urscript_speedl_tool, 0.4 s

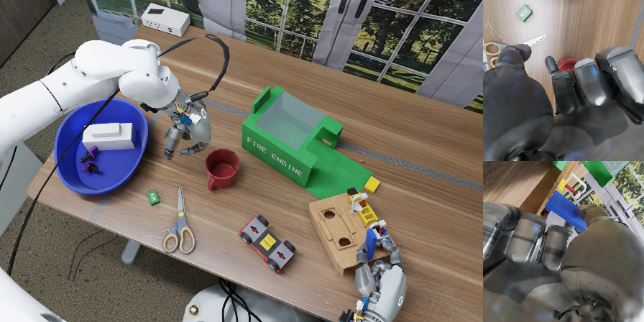R 283 899 257, -22 40 89, -97 -7 -22, 6, tips -50 -154 229, -49 -169 231, -23 -142 136, -2 -144 133, 17 -151 126. L -148 828 443, -58 81 -1, 67 49 55, 23, tips -77 146 218, -76 178 219, -45 148 126, -24 150 123, -4 157 116. Camera 1034, 0 89 46, 100 0 0

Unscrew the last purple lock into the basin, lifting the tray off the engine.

speedl(in_tool([0.116, -0.001, -0.009, 0.00, -0.02, 0.01]), a=5) # right
rq_move(255) # right
set_thumb([0.000, 0.000, 0.000]) # right
set_index([-0.001, -0.003, 0.001]) # right
set_middle([0.000, 0.000, 0.000]) # right
set_ring([0.000, 0.000, 0.000]) # right
set_little([0.000, 0.000, 0.000]) # right
speedl(in_tool([-0.093, 0.023, -0.076, -0.23, 0.17, 0.48]), a=5) # left
rq_move(185) # left
set_thumb([0.000, 0.000, 0.000]) # left
set_index([0.000, 0.000, 0.000]) # left
set_middle([0.000, 0.000, 0.000]) # left
set_ring([0.000, 0.000, 0.000]) # left
set_little([0.000, 0.000, 0.000]) # left
